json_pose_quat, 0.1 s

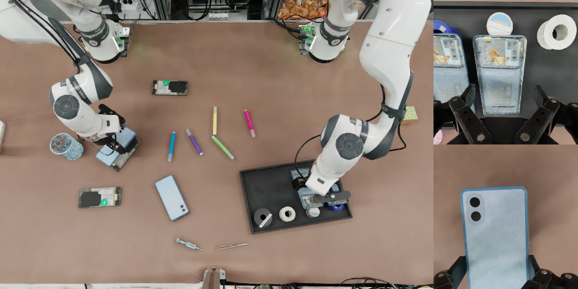R 515 -398 67, -1 0 -100, 54 84 0, 77. L 674 359 73, 10 -2 -99, 16 -99 3, 84. Camera 861 30 1063, -34 -1 -94, -1 100 -1
{"right": {"position": [0.515, -0.398, 0.067], "rotation": [0.003, -0.284, -0.959, 0.001], "gripper": 0.077}, "left": {"position": [0.674, 0.359, 0.073], "rotation": [0.012, 0.995, 0.080, 0.051], "gripper": 0.084}}

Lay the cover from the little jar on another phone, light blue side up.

{"right": {"position": [0.518, -0.393, 0.049], "rotation": [0.000, -0.276, -0.961, 0.000], "gripper": 0.051}, "left": {"position": [0.692, 0.368, 0.069], "rotation": [-0.004, 0.994, 0.083, 0.075], "gripper": 0.085}}
